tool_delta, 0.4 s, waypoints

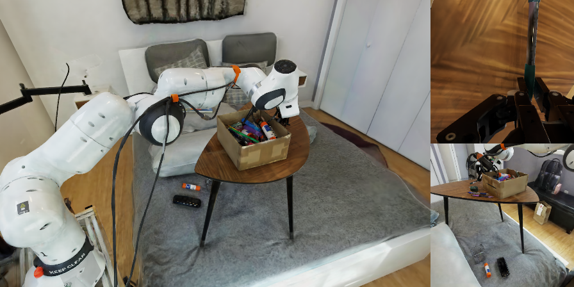R 307 521 882, 25 86 44, 61 -50 62, 10. Camera 552, -1 58 81, 100 1 0

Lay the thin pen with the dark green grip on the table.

R500496509500495499490
